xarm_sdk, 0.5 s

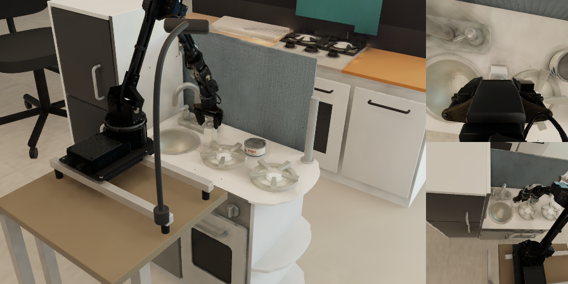R 314 -14 77, 18 2 -98, 15 -99 1, 48. Camera -673 -779 732, 69 52 -50, 60 -80 0
arm.set_servo_cartesian([313.9, -14.2, 77.3, 179.5, -10.4, 8.8])
arm.set_gripper_position(730)

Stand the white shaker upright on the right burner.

arm.set_servo_cartesian([316.1, -14.7, 58.8, 179.7, -10.3, 8.5])
arm.set_gripper_position(734)
